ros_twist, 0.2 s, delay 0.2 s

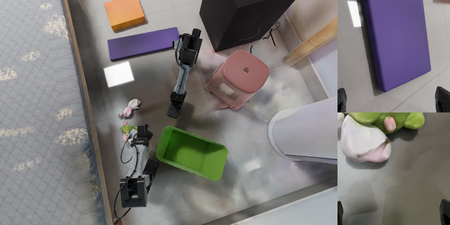R -121 -58 135, -19 2 -98, 20 98 -2, 94. L -147 704 118, -66 32 -68, -31 71 63, 86. Camera 47 -11 1180, -7 18 -98, 93 36 0

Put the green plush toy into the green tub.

right_twist: {linear: {x: -0.110, y: -0.062, z: -0.026}, angular: {x: -0.02, y: 0.00, z: -0.25}}
right_gripper: {position: 0.095}
left_twist: {linear: {x: 0.000, y: 0.000, z: 0.000}, angular: {x: 0.00, y: 0.00, z: 0.00}}
left_gripper: {position: 0.086}
